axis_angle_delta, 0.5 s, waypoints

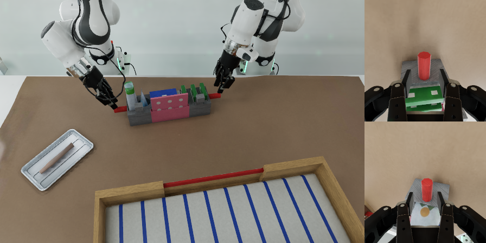R 384 -278 92, 17 46 -87, -95 -17 -28, 46. L 308 145 102, 18 -25 -95, 97 19 13, 45. Camera 1060 -13 860, -60 1 -80, 1 100 0

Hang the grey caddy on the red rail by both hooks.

right position: 0.0 1.3 -2.3; rotation: -0.33 0.04 0.94 0.9; gripper: 4.5
left position: 0.3 -1.0 -3.3; rotation: 0.12 -0.32 -0.94 0.5; gripper: 4.5
